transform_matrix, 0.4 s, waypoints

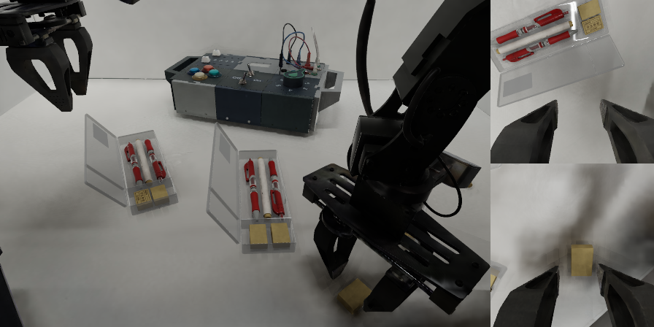R 68 -102 27, 0 1 -100, -83 -56 -1, 37. L 247 231 172, 1 0 -100, -100 -4 -1, 39. Camera -104 13 312, 81 0 -59, -1 -100 0
right matrix: 0.560 -0.829 -0.003 0.068 -0.829 -0.560 0.013 -0.102 -0.013 -0.005 -1.000 0.027; gripper: 0.037
left matrix: 0.037 -0.999 0.007 0.247 -0.999 -0.037 -0.001 0.231 0.001 -0.007 -1.000 0.172; gripper: 0.039

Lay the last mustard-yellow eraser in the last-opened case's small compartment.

right matrix: 0.565 -0.825 -0.004 0.067 -0.825 -0.565 0.003 -0.107 -0.005 0.002 -1.000 0.018; gripper: 0.038
left matrix: 0.036 -0.999 0.009 0.247 -0.999 -0.036 0.000 0.231 0.000 -0.009 -1.000 0.173
